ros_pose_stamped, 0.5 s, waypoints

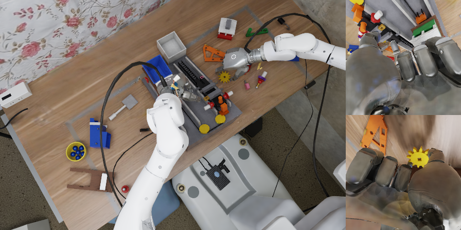R 518 -195 52, 0 0 -100, -88 -48 -1, 43, tips -66 -135 238, -62 -191 239, -29 -143 139, -8 -143 134, 11 -149 126. L 475 37 282, -41 -24 -88, 91 -6 -41, 26, tips -64 149 220, -63 185 221, -33 153 124, -12 156 120, 8 161 112. Camera 275 271 1205, 20 -14 -97, -58 -81 0
right_pose: {position: {x: 0.5185, y: -0.1951, z: 0.0516}, orientation: {x: -0.860, y: 0.510, z: -0.001, w: 0.002}}
right_gripper: {position: 0.0433}
right_thumb: {thumb_x: -0.0656, thumb_y: -0.1351, thumb_z: 0.2375}
right_index: {index_x: -0.0625, index_y: -0.1908, index_z: 0.2385}
right_middle: {middle_x: -0.0291, middle_y: -0.1428, middle_z: 0.1389}
right_ring: {ring_x: -0.0083, ring_y: -0.1434, ring_z: 0.1342}
right_little: {little_x: 0.0114, little_y: -0.1489, little_z: 0.1260}
left_pose: {position: {x: 0.4754, y: 0.0370, z: 0.2825}, orientation: {x: -0.688, y: -0.683, z: 0.238, w: 0.063}}
left_gripper: {position: 0.0263}
left_thumb: {thumb_x: -0.0638, thumb_y: 0.1488, thumb_z: 0.2199}
left_index: {index_x: -0.0628, index_y: 0.1847, index_z: 0.2214}
left_middle: {middle_x: -0.0330, middle_y: 0.1535, middle_z: 0.1237}
left_ring: {ring_x: -0.0115, ring_y: 0.1557, ring_z: 0.1196}
left_little: {little_x: 0.0081, little_y: 0.1614, little_z: 0.1124}

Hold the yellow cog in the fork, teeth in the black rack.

right_pose: {position: {x: 0.4883, y: -0.1590, z: 0.2002}, orientation: {x: -0.866, y: 0.443, z: 0.176, w: 0.151}}
right_gripper: {position: 0.0000}
right_thumb: {thumb_x: -0.0658, thumb_y: -0.1346, thumb_z: 0.2376}
right_index: {index_x: -0.0628, index_y: -0.1916, index_z: 0.2386}
left_pose: {position: {x: 0.4628, y: 0.0280, z: 0.4316}, orientation: {x: -0.810, y: -0.576, z: 0.091, w: -0.062}}
left_gripper: {position: 0.0288}
left_thumb: {thumb_x: -0.0637, thumb_y: 0.1489, thumb_z: 0.2198}
left_index: {index_x: -0.0627, index_y: 0.1844, index_z: 0.2214}
left_middle: {middle_x: -0.0330, middle_y: 0.1535, middle_z: 0.1236}
